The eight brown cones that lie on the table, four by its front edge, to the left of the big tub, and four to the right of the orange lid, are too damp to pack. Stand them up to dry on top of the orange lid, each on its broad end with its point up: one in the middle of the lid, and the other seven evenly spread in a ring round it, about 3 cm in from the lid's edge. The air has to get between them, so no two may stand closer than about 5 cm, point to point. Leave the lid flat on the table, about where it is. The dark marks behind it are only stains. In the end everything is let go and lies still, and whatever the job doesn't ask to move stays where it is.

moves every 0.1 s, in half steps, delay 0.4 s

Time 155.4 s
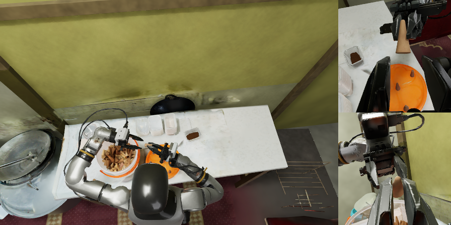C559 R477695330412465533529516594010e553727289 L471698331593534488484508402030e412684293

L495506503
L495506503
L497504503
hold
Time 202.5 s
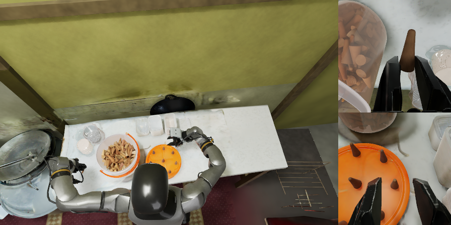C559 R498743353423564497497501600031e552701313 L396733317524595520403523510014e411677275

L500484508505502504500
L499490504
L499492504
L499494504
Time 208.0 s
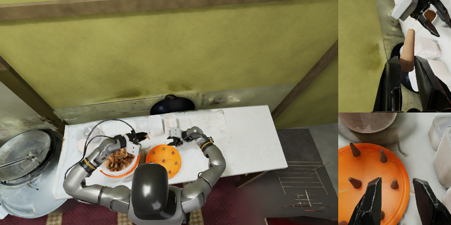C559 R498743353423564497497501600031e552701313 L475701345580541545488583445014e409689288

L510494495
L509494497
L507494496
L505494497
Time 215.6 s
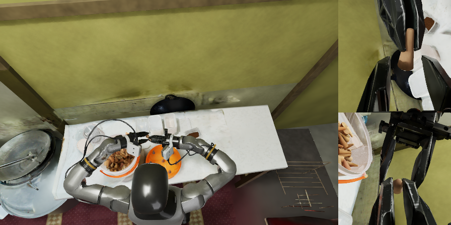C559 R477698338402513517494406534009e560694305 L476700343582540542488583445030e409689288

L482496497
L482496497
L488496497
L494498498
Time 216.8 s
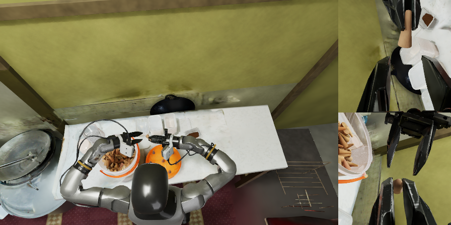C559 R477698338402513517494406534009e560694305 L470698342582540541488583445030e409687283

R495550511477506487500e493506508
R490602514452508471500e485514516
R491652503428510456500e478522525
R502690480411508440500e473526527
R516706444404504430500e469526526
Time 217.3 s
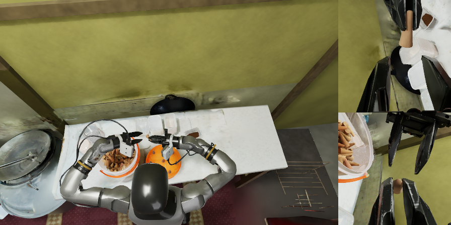C559 R477700339403515517492407537009e560695306 L470698342582540541488583445030e409687283

R532696412403498425500e467524526
R546666395410494430500e468522522
R549624398426492440500e474518517
R539576426449494460500e483512509
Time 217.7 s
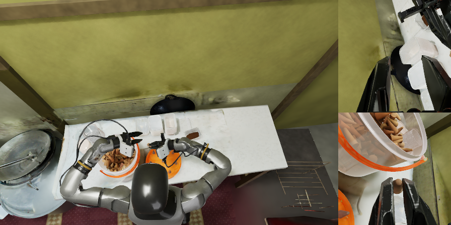C559 R475727337412547507472436571009e556698310 L470698342582540541488583445030e409687283

R520534460475496480500e492506506
R508510486490498493500
R500502494
R499500496
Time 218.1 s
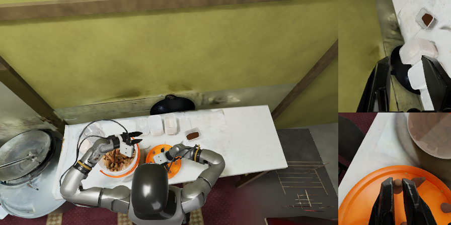C559 R481752322435572476455488588009e551702313 L470698342582540541488583445030e409687283

R500500494
R499500496
R499500496
hold
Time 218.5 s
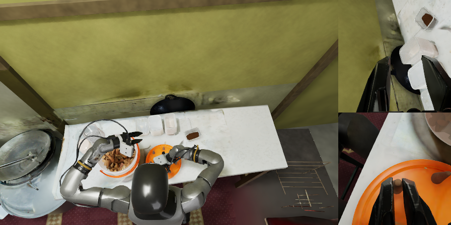C559 R484756318441574468453501588009e550702314 L470698342582540541488583445030e409687283

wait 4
R493508496
R486518492
R482524490
R485530494
R499528502
R510526507
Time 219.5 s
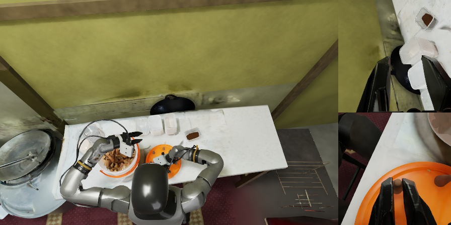C559 R483756316441574466452502588009e550703314 L470698342582540541488583445030e409687283

R514522510
R512520508
R511516505
R510514503
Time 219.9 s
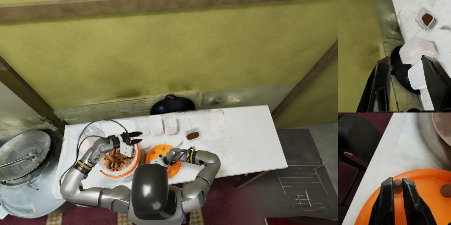C559 R481760315441574466452503588009e547706315 L470698342582540541488583445030e409687283

R508512502
R506510502
R504506501
R502506499
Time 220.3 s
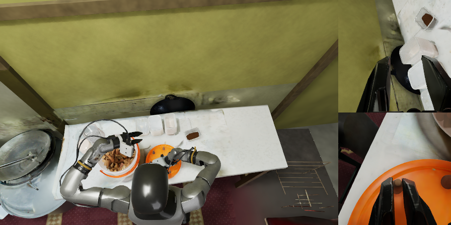C559 R482763316441574467453502588009e548707314 L470698342582540541488583445030e409687283

R502506499501500498523
R502506499501500498523
R502504499501500498513
hold
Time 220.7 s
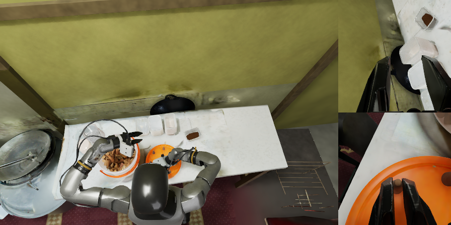C559 R483763317441574467453502588009e548707314 L470698342582540541488583445030e409687283

hold
hold
hold
R500480500
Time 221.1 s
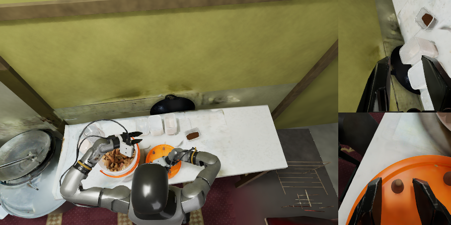C559 R483764316442574467453502588031e548707314 L470698342582540541488583445030e409687283

R500460500
R503432505
R505416506
R507410506
R505410504
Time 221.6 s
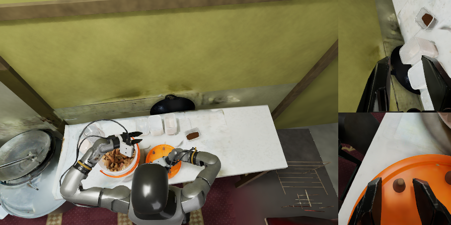C559 R484763316443575467453502588031e548706314 L470698342582540541488583445030e409687283

R501440502
R498470499
R498490501
R499492504
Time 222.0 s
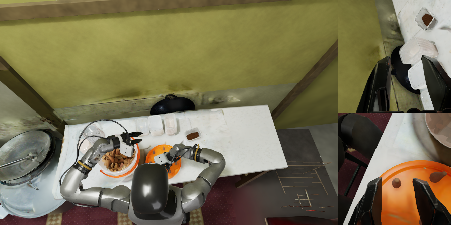C559 R485751317443575468453502588031e551699314 L470698342582540541488583445030e409687283

R498494506
R498492506
R499494504
R499496504
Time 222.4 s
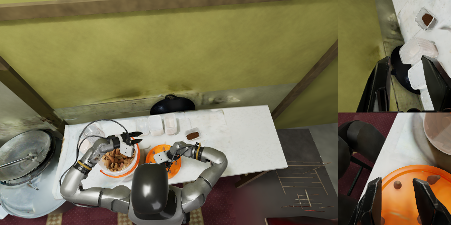C559 R486745317443575467453503588031e552695313 L470698342582540541488583445030e409687283

hold
hold
hold
hold
R501498504500504500500e501498498
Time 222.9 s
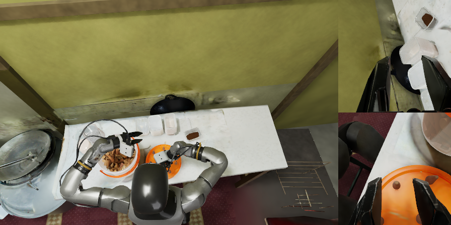C559 R485744318442574467453502588031e553695313 L470698342582540541488583445030e409687283

R501490517502510499500e502492499
R505478533504518495500e502482499
R509464547504528493500e505474497
R513450554505536491500e506466493
R518438558503542490500e507460492
R522428552503544490500e508456488
R527422543500546492500e509456484
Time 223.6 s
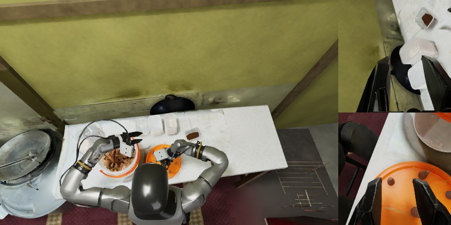C559 R486742320441576471457502590031e553693313 L470698342582540541488583445030e409687283

R533420531500544492500e510456480
R535418517498542491500e509456478
R537422503496540493500e510458474
R537428488496536493500e509462471
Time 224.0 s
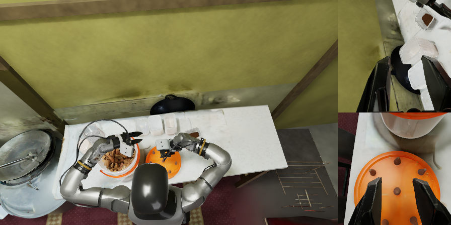C559 R489729332441580491484500599031e554685311 L470698342582540541488583445030e409687283

R538436476494530492500e509468471
R537446467494524492500e508474473
R535458467494522492500e507480475
R531470467493518494500e506484479
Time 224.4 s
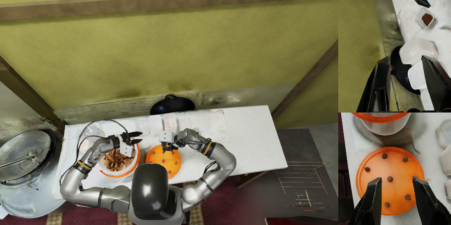C559 R495714335444583506508499600031e556677307 L470698342582540541488583445030e409687283

R524480474495512494500e505490483
R517490484497508497500e503494490
R510498495497504497500e501498496
R506502502
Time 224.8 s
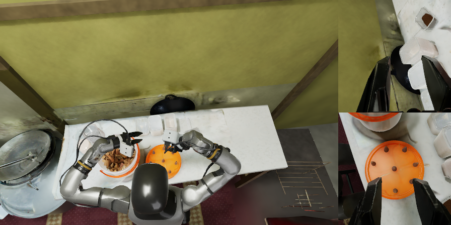C559 R501703330449585512522499597031e557672302 L470698342582540541488583445030e409687283

R505504506
R504506507
R504504507
R504504507
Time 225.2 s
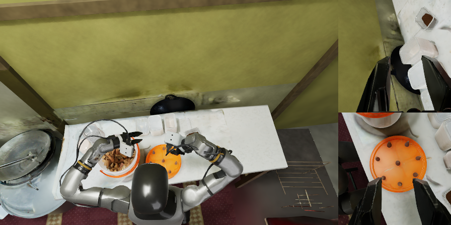C559 R503701326451586513525500597031e558670300 L470698342582540541488583445030e409687283

R504504507
R503502505
hold
hold
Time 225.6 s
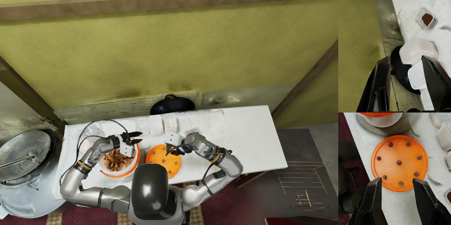C559 R503701326451586512525501597031e558670300 L470698342582540541488583445030e409687283

hold
hold
hold
hold
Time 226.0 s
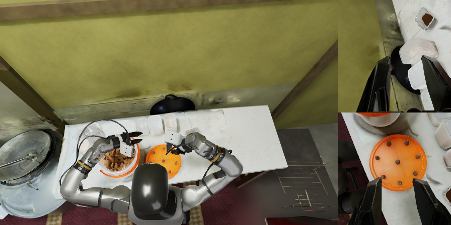C559 R504701327451586513526501596031e558670300 L470698342582540541488583445030e409687283

hold
hold
hold
hold
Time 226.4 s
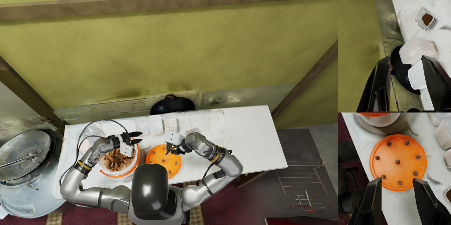C559 R504701327451586513527501596031e558670300 L470698342582540541488583445030e409687283

hold
hold
hold
hold
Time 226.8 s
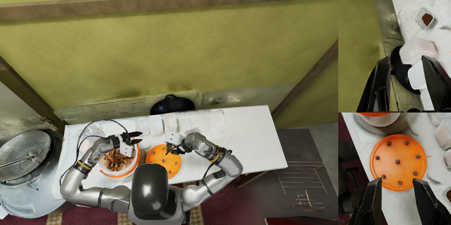C559 R504701327451586513527501596031e558670300 L470698342582540541488583445030e409687283

done
